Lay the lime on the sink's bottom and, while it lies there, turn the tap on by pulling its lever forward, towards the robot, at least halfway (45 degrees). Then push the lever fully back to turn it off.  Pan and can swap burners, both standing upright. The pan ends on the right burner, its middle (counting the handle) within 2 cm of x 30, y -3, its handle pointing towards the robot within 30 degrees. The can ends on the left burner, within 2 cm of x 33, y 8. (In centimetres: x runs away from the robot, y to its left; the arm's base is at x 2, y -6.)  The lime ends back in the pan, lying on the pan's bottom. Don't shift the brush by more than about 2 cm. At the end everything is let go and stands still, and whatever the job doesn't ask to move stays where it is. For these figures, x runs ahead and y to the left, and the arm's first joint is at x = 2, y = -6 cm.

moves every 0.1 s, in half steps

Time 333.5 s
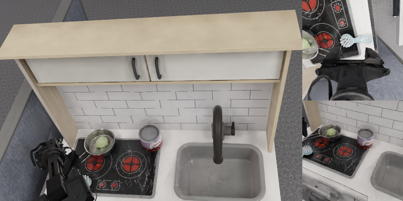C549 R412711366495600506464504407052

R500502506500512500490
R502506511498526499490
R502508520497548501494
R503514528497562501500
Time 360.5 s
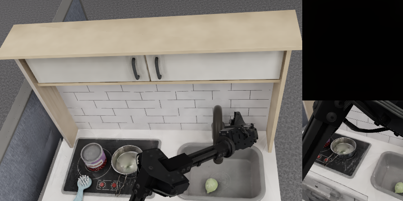C549 R528716396496573568509432573024

R498474535
R497476528505496498500
R494480523505496498500
R492482518
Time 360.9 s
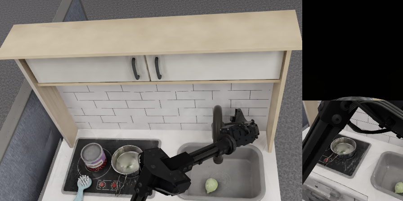C549 R529715397496573568509432573024

R492482518
R492480518
R492482518
R493486514
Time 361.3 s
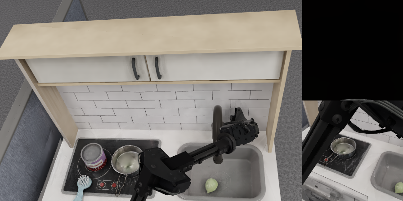C549 R529714398496572569508432572024

R492490510
R494494506
R497498503
R497500503
R495498502
R497498503
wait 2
R501490490
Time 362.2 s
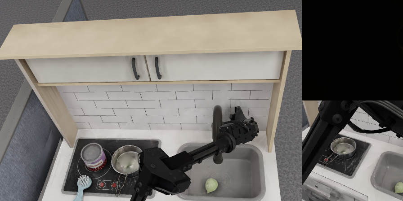C549 R529714399496572569508431572024

R505480480
R516470459499508496511
R531464441497516490511
R546472429496542475506
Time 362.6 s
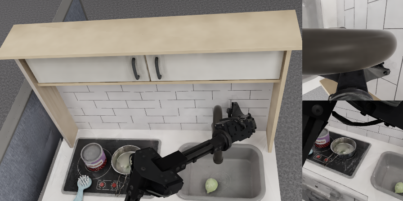C549 R528706396502571571508430570033

R558486423495566460500
R544490403486560453500
R529488391480550453500
R503484374473522461500
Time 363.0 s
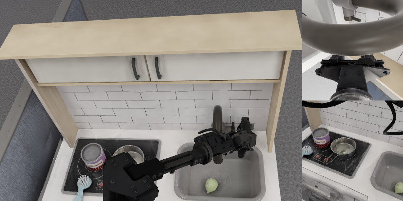C549 R535703378547569555513433573034

R481482364467494467500
R471484363461478472500
R471490363458472473500
R460512402454452474517
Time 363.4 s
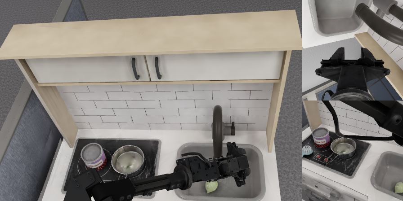C549 R528699357552571547480456588037

R449532432452438475517
R447548465453432477510
R448552486455430478500
R448564503455424483500
